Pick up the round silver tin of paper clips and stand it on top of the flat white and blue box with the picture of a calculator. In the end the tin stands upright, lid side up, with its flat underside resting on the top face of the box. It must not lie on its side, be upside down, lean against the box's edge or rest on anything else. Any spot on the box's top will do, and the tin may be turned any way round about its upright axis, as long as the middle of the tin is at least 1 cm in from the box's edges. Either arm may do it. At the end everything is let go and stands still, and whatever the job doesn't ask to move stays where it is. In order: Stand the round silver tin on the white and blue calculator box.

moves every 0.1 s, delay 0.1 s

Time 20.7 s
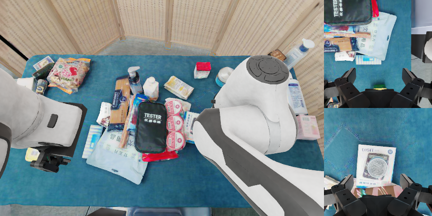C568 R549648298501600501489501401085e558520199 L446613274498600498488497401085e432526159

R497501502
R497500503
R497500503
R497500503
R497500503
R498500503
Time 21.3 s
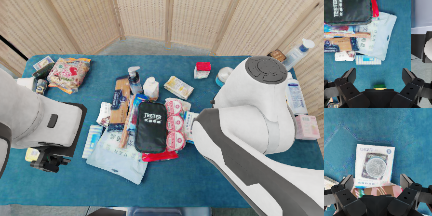C568 R548649297501600500488500401085e558520199 L446613274498600498488497401085e432526159

R499500503
R500500502
hold
hold
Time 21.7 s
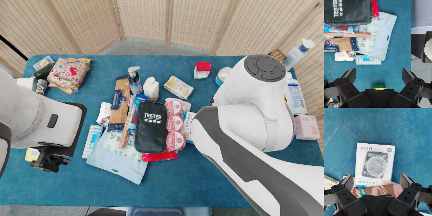C568 R548649298500600500488500401085e558520200 L446613274498600498488497401085e432526159

hold
hold
hold
hold
hold
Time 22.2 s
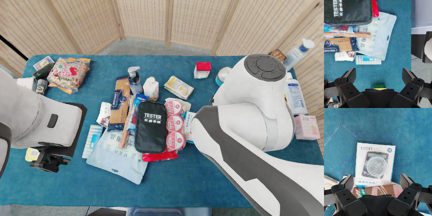C568 R548649298500600500489500401085e558521200 L446613274498600498488497401085e432526159

hold
hold
hold
hold
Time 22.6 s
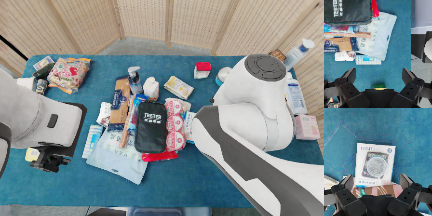C568 R548649298500600500489500401085e558521200 L446613274498600498488497401085e432526159

hold
hold
hold
hold
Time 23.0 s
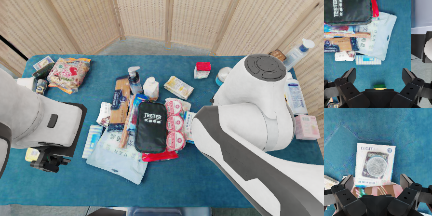C568 R548649298500600500489500401085e558521200 L446613274498600498488497401085e432526159

done
